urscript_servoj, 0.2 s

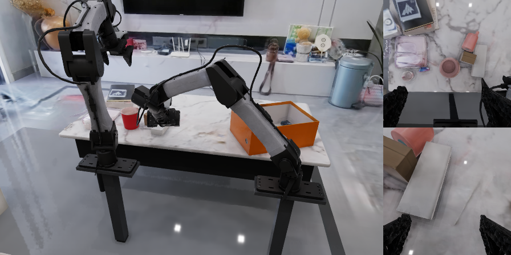R joints 74 137 113 -47 40 58, 247 164 64, 68 5 -73, 14 -99 6, 84. L joints 12 78 99 -85 5 11, 273 357 305, 43 1 -90, 1 -100 -1, 94. Camera -706 -149 602, 85 18 -49, 21 -98 0
servoj([1.2974, 2.3910, 1.9662, -0.8238, 0.6960, 1.0059]) # right
rq_move(26) # right
servoj([0.2160, 1.3621, 1.7204, -1.4860, 0.0929, 0.1879]) # left
rq_move(0) # left

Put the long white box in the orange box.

servoj([1.3282, 2.4628, 2.0766, -0.8133, 0.7977, 1.0524]) # right
rq_move(27) # right
